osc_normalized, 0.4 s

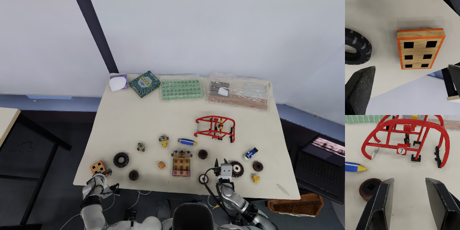R 313 -171 111, 95 0 -31, 1 -100 3, 35. L 222 429 77, 39 27 -88, -57 82 0, 80. Camera 71 60 1021, 48 2 -88, 4 -100 0

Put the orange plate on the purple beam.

[0.002, -0.202, -0.006, 0.002, 0.004, 0.005, 0.12, 0.007, 0.019, -0.046, 0.021, -0.003, 0.005, -1.00]
